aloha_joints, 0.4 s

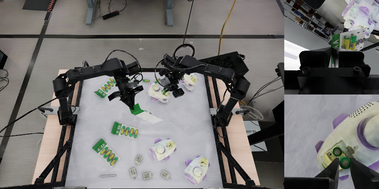R joints -32 101 84 -62 -18 -59, 151 -125 155, -17 31 -93, 88 47 0, 13. L joints 23 109 98 -74 73 50, -8 59 283, -87 -40 -28, 49 -69 -54, 1. Camera -287 16 1031, 42 0 -91, 1 -100 1
[0.409, 1.908, 1.716, -1.300, 1.280, 0.878, 0.02, -0.560, 1.759, 1.460, -1.084, -0.306, -1.024, 0.16]

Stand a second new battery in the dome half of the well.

[0.409, 1.908, 1.716, -1.300, 1.280, 0.878, 0.00, -0.558, 1.759, 1.444, -1.068, -0.303, -1.018, 0.35]
